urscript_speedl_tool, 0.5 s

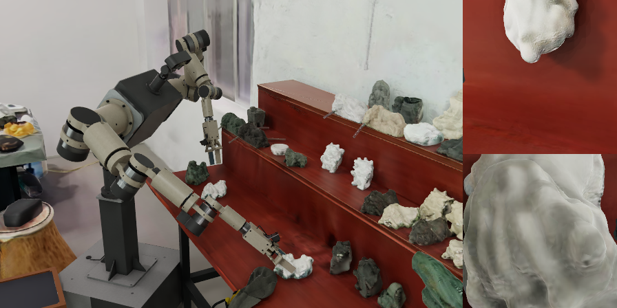R 187 838 1287, 77 62 -15, 0 -24 -97, 75. L -67 741 1907, 15 92 -36, -35 39 85, 75. Camera 861, 0 34 94, 100 0 0

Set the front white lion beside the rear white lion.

speedl(in_tool([0.001, 0.001, 0.003, 0.02, -0.01, -0.01]), a=5) # right
rq_move(0) # right
speedl(in_tool([0.000, 0.000, 0.000, 0.00, 0.00, 0.00]), a=5) # left
rq_move(2) # left
